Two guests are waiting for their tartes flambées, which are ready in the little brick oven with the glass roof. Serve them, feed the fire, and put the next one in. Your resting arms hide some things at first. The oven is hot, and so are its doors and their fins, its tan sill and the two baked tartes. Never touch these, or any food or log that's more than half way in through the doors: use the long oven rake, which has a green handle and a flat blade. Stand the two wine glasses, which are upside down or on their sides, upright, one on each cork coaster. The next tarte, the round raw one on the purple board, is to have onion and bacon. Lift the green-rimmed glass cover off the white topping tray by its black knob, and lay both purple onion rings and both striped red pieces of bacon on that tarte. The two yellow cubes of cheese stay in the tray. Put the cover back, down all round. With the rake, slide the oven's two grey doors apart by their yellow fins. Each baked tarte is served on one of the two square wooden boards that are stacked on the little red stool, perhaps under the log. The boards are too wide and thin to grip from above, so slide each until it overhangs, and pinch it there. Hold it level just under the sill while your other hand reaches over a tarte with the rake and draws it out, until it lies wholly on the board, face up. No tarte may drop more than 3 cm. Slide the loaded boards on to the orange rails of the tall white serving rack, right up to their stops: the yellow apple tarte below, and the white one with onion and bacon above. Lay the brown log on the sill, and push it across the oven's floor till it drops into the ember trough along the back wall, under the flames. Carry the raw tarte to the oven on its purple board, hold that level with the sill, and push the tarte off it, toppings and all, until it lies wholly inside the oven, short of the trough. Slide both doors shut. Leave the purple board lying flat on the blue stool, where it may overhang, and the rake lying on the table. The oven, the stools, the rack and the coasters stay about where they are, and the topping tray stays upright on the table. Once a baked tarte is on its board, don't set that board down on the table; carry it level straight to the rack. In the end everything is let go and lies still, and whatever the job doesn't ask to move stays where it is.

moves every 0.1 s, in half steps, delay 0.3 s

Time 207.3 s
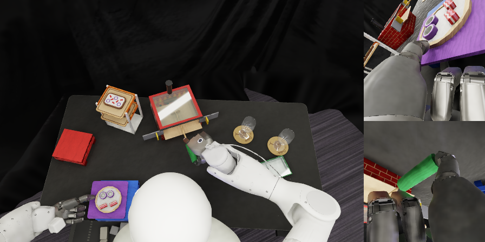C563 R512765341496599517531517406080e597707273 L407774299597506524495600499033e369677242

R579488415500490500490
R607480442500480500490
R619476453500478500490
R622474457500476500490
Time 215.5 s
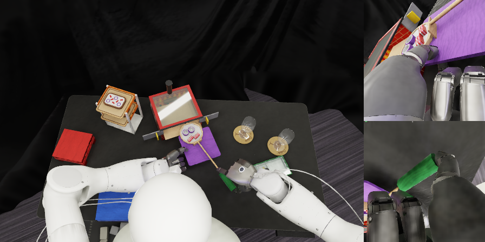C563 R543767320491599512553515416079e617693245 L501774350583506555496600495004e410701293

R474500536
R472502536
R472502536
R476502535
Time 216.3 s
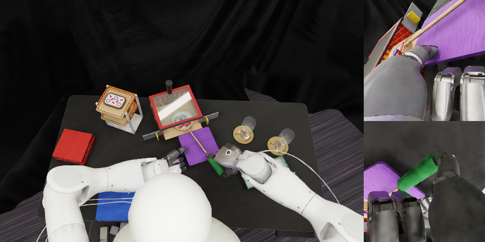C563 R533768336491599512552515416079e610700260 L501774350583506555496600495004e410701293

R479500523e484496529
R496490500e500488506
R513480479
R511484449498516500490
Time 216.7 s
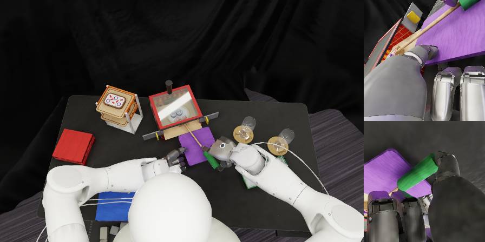C563 R528768343491599512552515416079e607701265 L501774350583506555496600495004e410701293

R502490428500530500490
R506496428500530500490
R510496433498530500490
R540498472500520500490
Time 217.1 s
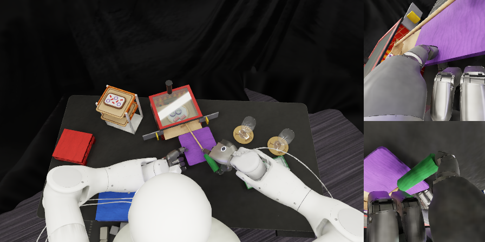C563 R529764335492599513546515412079e609699261 L501774350583506555496600495004e410701293

R569502508500506500490
R588502529
R598502536
R574502528
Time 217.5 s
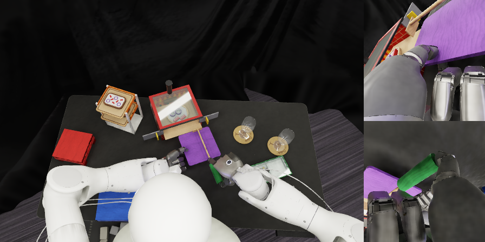C563 R535764326494599514530515406079e614697252 L501774350583506555496600495004e410701293

R547500517
R520500507
R506500502
hold
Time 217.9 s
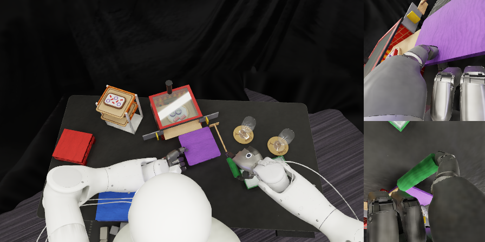C563 R552764332494599514529515406079e617693247 L501774350583506555496600495004e410701293

hold
L505500484
L510500469
L494496460500502500500
L475490455500504500500
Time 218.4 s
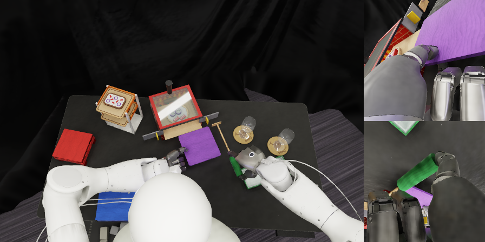C563 R554764332494599514529515406079e617693246 L501774350584506555496600496004e409701293

R495502516 L437480456498508502500
R490504531 L407470457498510502500
R478502529 L389468459500508502500
R473502524 L387468455498510502500
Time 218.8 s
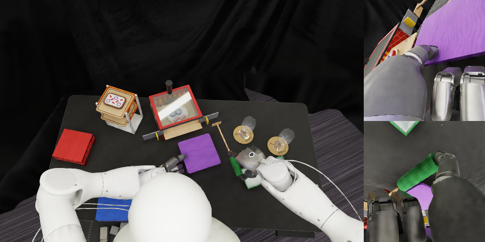C563 R554764333494599514529515406079e617693247 L498772340585506552496600495004e403699290

R462502504 L385470455498510502500
R451500487 L385474455500508500500
R441500479 L385478453500506500500
R437502478 L383484453500506502500
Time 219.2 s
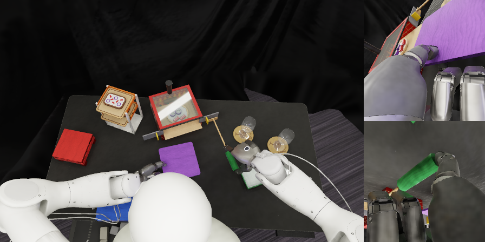C563 R549765338494599514529515406079e614696253 L472764329590508543494600495004e384685274

R443502479 L383488451502508500500
R453500483 L383492451502508500500
R463500486 L385500451500508502500
R471502490 L385504451500508500500
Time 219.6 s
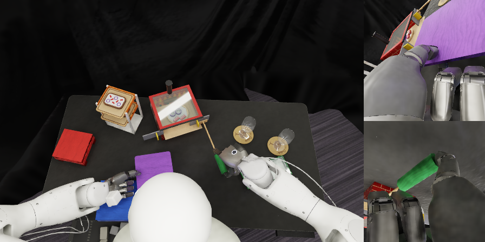C563 R538765335494599514529515406079e612698256 L451760320592507538494600496004e372678256

R495500478 L385512449498510498500
R514496467 L387520447498510500500
R504498466500494502490 L405526452498510498500
R484498465500490502490 L419532459498510496500
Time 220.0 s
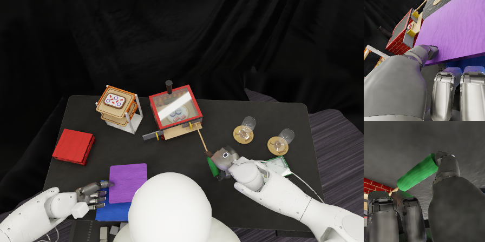C563 R531765331494599514529515406079e611700257 L423761308595507530494600497004e368675236

R440498468500480500490 L462540474500506498500
R404500470500468498490 L497548488
R384500469500464500490 L506538496
R382500469500464500490 L504526498
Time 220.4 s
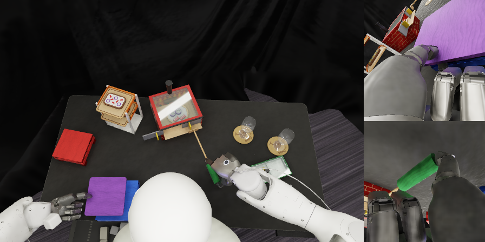C563 R529764324492599514535516408079e612699255 L407767300597505524495600497004e368675234

R409502491500472500490 L502514500
R435502514500482500490
R472502528500492500490e474496536
R496502534e487490521
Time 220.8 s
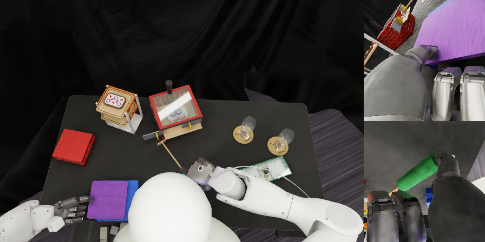C563 R504764319489599511559516421079e603704268 L407774299597505523495600497004e369677241

R524502529
R543500517
R559500521
R565500522
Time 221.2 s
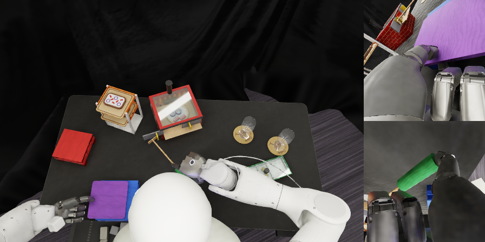C563 R501765324489599511562516423079e599704273 L407774299597505523495600497004e369677242

R559500521
R551500517
R539500514
R527500510
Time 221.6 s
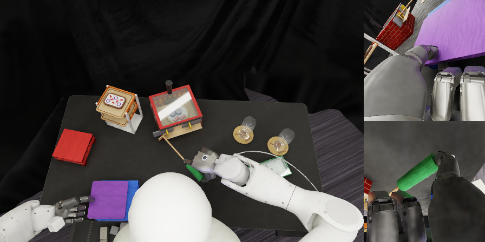C563 R513765328489599511562516423079e604701269 L407774299597505523495600497004e369677242

R515498489
R506496472
R504498466
R506498466
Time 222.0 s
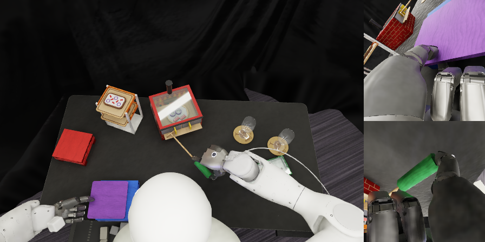C563 R521765330489599511562516423079e607699265 L407774299597505523495600497004e369677242

R503500480
R502500496
R500500498
hold
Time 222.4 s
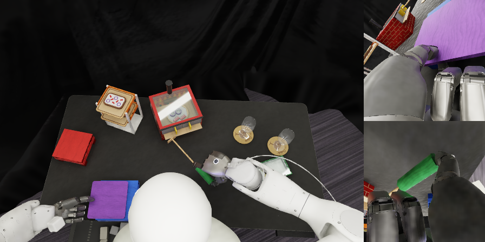C563 R521764324489599511562516423079e610698261 L407774299597505523495600497004e369677242

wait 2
R494500492502494502490 L500498500500500500526
R489500487504488504490 L500498500500500498526
R473524484502478502490 L500500500500500500514
R457546481498470498490
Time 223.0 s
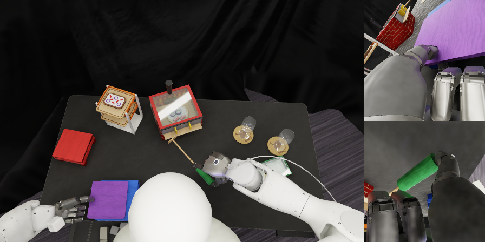C563 R521764323488599511562516424079e610698261 L407774299597505523495600496006e369677242

R457560489496472498490 L490500501
R464566498496476500490 L478500501
R480564501498486500490e470510536 L460500500
R494558500e479502525 L446500499
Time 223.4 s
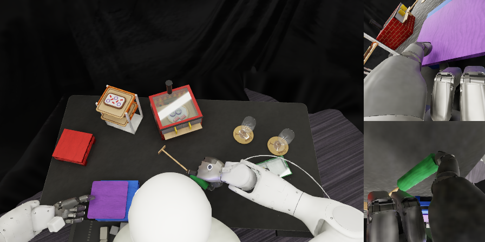C563 R515771320486599509574516435079e607700265 L407774299597505523495600496023e369677242

R500538500 L458500499
R498524498 L472500500
R498512500 L486500499
hold
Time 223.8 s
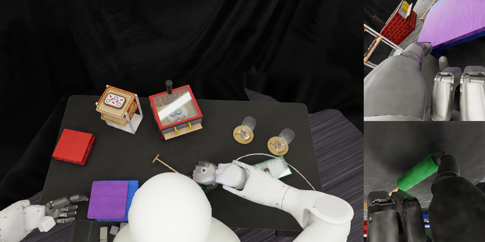C563 R512784320486599507580515442079e601703272 L398774299597505523495600497023e369677242

hold
hold
R498500500500500500519
R498500500500500500519
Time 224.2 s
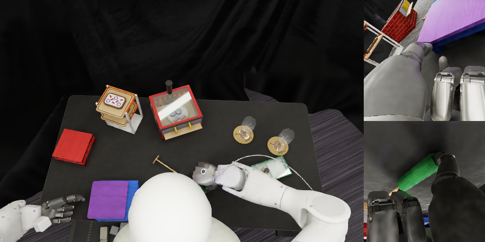C563 R512786320486599507580516442079e600704272 L395774299597505523495600497023e369677243

R500500500500500500516
hold
hold
hold
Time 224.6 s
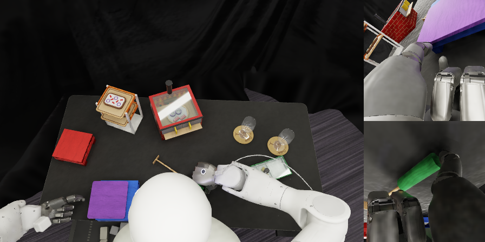C563 R512786320486599507580516442092e600704272 L395774299597505523495600497023e369677243

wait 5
R500484500
R500468500
R500440500
R500420500
R500436502e514460501
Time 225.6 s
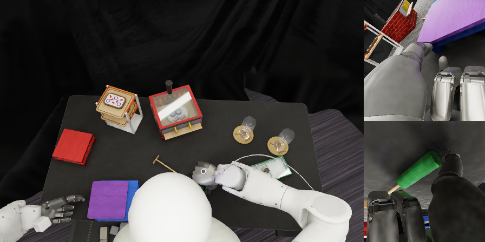C563 R512784320486599507580515442092e601703272 L395774299597505523495600497023e369677243

R500458500e508466504
R500478502
R502494502
R500500500
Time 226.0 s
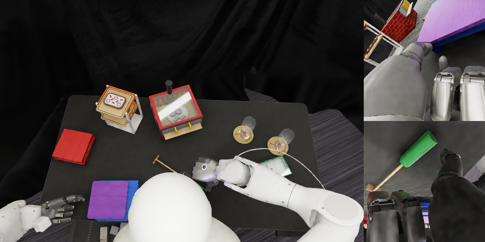C563 R511770320486599507580515442092e604697271 L395774299597505523495600497023e369677243

hold
hold
hold
hold
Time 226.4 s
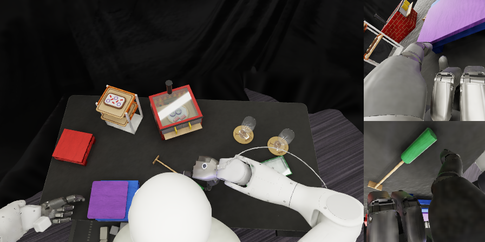C563 R512769320486599507580516442092e604695271 L395774299597505523495600497023e369677243

hold
hold
hold
hold
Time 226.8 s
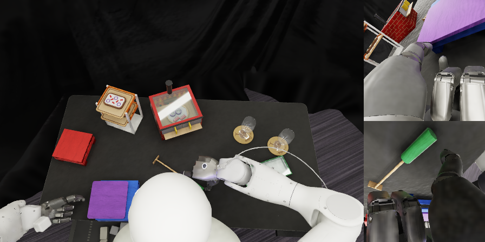C563 R512769320486599507580516442092e604695271 L395774299597505523495600497023e369677243

hold
hold
hold
hold
